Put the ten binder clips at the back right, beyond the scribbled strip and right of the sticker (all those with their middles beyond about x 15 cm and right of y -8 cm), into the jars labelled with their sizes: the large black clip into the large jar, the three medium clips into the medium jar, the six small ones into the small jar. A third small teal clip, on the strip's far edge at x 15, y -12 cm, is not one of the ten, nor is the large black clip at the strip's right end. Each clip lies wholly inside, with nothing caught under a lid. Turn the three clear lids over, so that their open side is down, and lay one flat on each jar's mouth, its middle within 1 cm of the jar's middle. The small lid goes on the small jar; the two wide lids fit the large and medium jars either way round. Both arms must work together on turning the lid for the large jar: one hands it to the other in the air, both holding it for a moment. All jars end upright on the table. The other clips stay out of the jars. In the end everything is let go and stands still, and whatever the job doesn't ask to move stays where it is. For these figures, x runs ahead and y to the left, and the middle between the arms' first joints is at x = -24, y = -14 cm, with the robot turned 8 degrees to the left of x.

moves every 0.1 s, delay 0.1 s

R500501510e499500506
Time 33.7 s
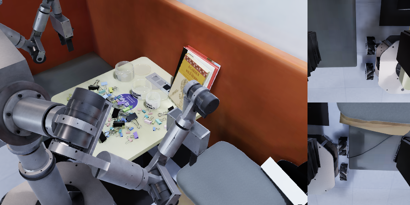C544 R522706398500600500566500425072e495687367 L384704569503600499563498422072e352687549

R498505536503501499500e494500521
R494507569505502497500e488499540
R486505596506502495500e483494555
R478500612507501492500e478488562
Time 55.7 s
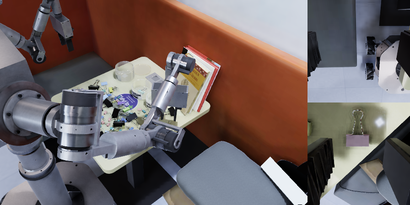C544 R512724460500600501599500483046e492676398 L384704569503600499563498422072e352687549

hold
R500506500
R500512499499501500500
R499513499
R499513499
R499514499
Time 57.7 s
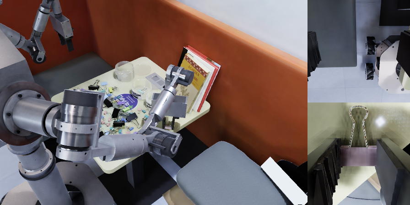C544 R512737459499600499598500482031e490680395 L384704569503600499563498422072e352687549

R500459502
R501458501
R501476501
R501495501
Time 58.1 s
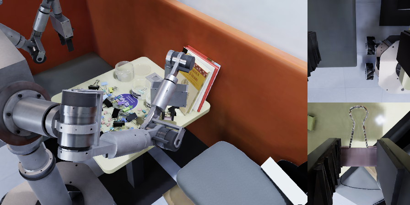C544 R511721459500600500599500483031e493676399 L384704569503600499563498422072e352687549

hold
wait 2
R498501507501502500490e498499503
R492503524505505498490e493499507
R482504544510507497504e486500512
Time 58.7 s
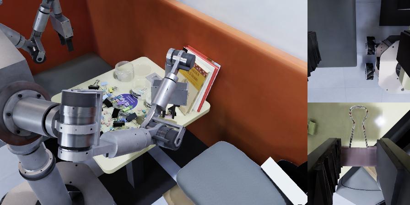C544 R511721462501600502598500480031e492675400 L384704569503600499563498422072e352687549

R472503558513509497500e479499517
R463501568516512498500e475498519
R456497571517512500500e474497519
R453493567517510501500e474497518
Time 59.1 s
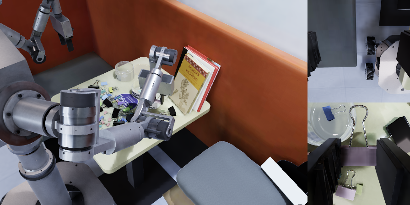C544 R499721489506597523593503463031e484675406 L384704569503600499563498422072e352687549

R453491558516509502500e476498514
R461492542512507503500e481498510
R477494525508503502500e489499506
R490497509503500501500e496500502
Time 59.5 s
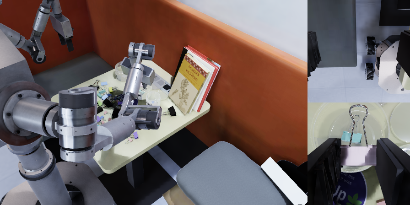C544 R481718511507590542588514454031e475674412 L384704569503600499563498422072e352687549

R498500501
hold
hold
hold
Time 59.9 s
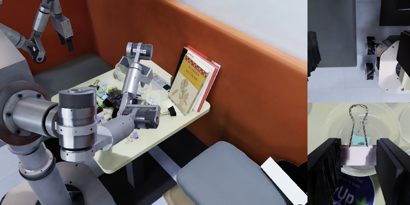C544 R480718512507590544587515454031e474674413 L384704569503600499563498422072e352687549

R500505503
R500510506
R500509505
R500509504
R501511505
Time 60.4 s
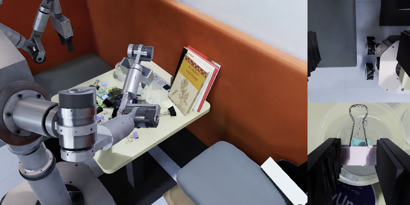C544 R481721514507590543587516453031e473673413 L384704569503600499563498422072e352687549

R501512505
R501512505
R501512506
R501512506
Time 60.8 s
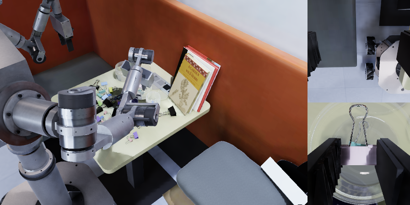C544 R481727516507590544587516453031e473672414 L384704569503600499563498422072e352687549

R501512505
R500509503
R500503501500501500514
R500500500500501500507
